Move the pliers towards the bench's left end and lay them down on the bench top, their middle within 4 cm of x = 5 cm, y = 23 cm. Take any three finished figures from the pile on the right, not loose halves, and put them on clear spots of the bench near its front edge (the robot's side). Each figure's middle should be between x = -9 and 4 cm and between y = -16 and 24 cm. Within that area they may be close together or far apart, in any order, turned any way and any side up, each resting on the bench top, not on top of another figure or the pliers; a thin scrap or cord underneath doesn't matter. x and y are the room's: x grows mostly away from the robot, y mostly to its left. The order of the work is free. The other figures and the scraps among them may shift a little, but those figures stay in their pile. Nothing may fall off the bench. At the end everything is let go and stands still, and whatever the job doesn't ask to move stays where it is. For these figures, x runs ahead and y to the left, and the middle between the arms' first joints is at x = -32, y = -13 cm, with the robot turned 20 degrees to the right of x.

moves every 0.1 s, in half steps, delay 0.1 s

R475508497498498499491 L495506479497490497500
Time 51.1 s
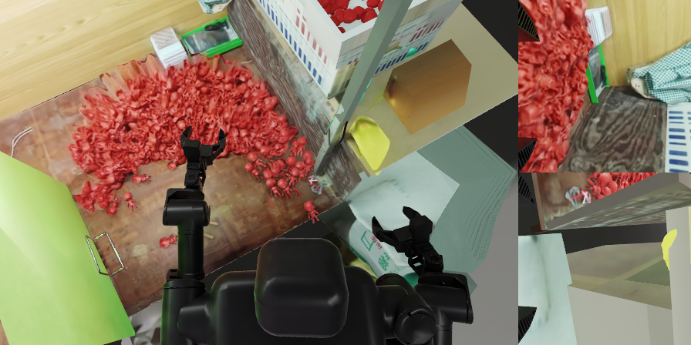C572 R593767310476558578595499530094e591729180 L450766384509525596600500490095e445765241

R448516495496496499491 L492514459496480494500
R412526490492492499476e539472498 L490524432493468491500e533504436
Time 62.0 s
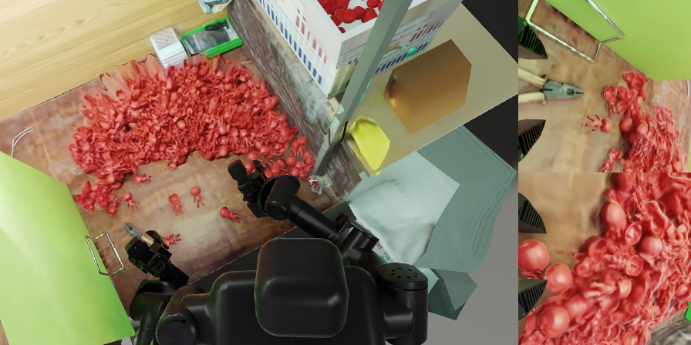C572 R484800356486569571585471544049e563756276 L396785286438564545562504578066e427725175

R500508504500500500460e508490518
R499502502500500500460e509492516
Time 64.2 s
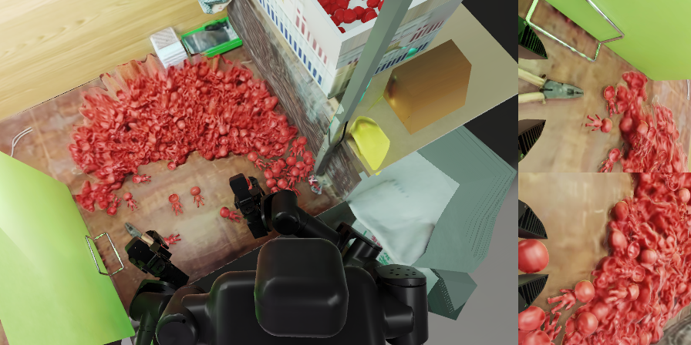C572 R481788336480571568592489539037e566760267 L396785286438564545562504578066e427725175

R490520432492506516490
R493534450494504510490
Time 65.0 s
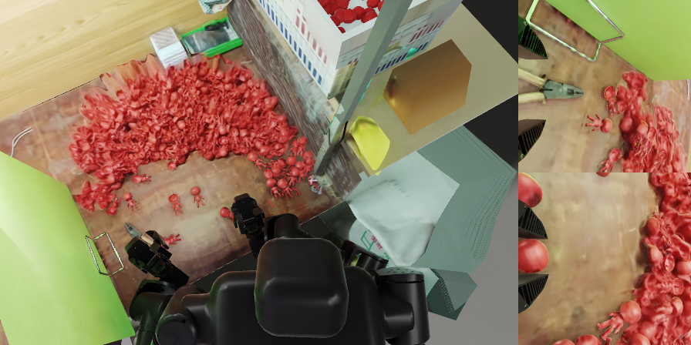C572 R479799323475572565594501535037e572763258 L396785286438564545562504578066e427725175

R501510498501500498513
R501508498501500498511
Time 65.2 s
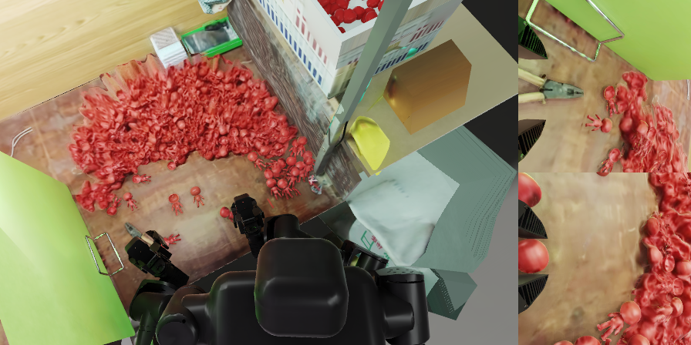C572 R479800323475572565594500535041e572763258 L396785286438564545562504578066e427725175

Re506498511
Re506498511
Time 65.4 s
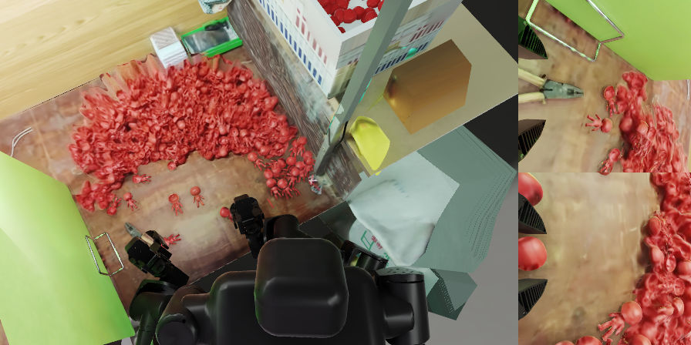C572 R478801322476572565594500535048e572762259 L396785286438564545562504578066e427725175

hold
hold
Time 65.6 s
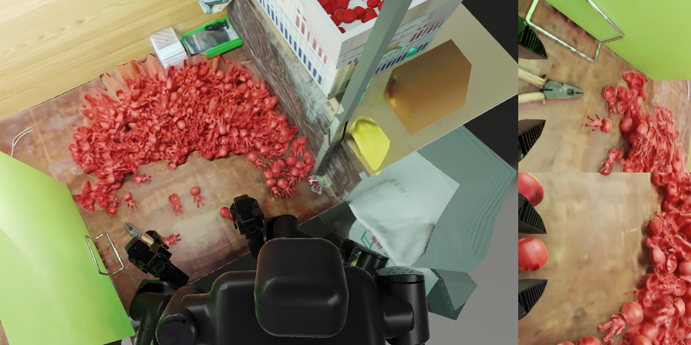C572 R479801323476572565594500535048e573762259 L396785286438564545562504578066e427725175

hold
hold
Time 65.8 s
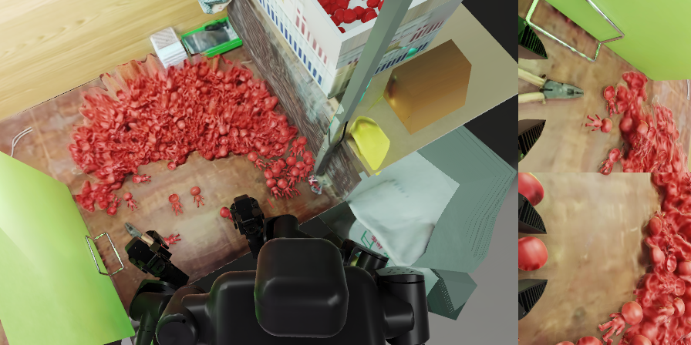C572 R479801322476572565594500535048e573762259 L396785286438564545562504578066e427725175

hold
hold
hold
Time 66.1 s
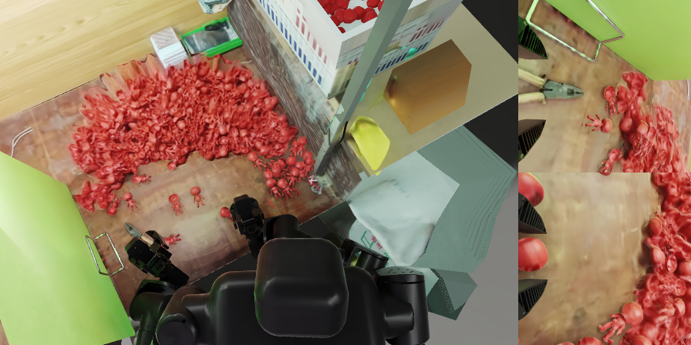C572 R478801322476572565594500535048e573762259 L396785286438564545562504578066e427725175

hold
R502476501500498500500
R502452501
R525438518507482492500
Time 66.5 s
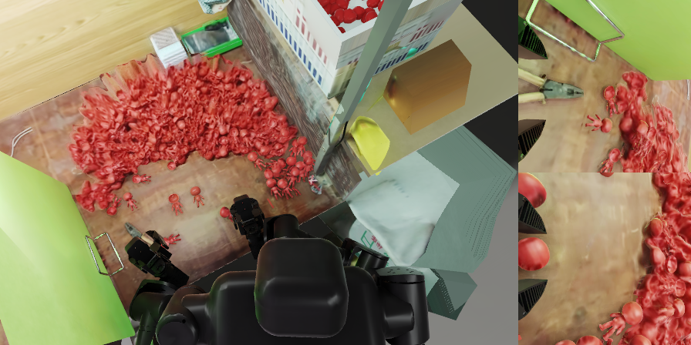C572 R479798322476572565593499536048e573762260 L396785286438564545562504578066e427725175

R547438529513468483500
R579460552519464479500
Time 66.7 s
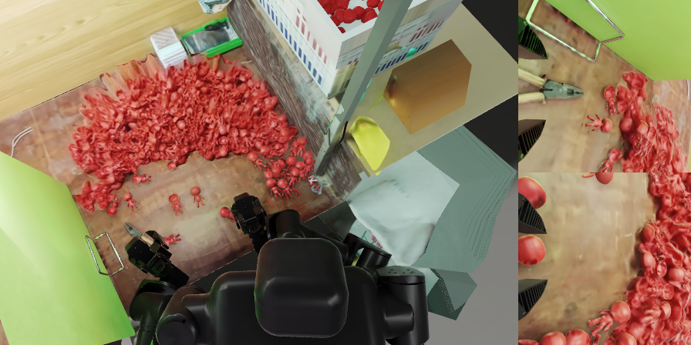C572 R484792324473572564588492547048e578760266 L396785286438564545562504578066e427725175

R590480556518460481500
R593494553516464480500
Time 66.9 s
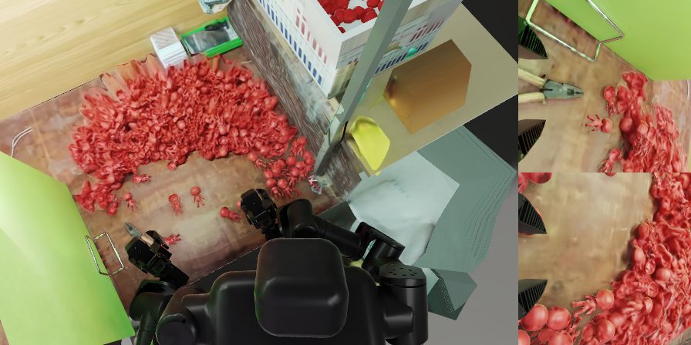C572 R492791329468570563579484559048e588755272 L396785286438564545562504578066e427725175

R580490548515470482500
R557494530509476486500e563458520
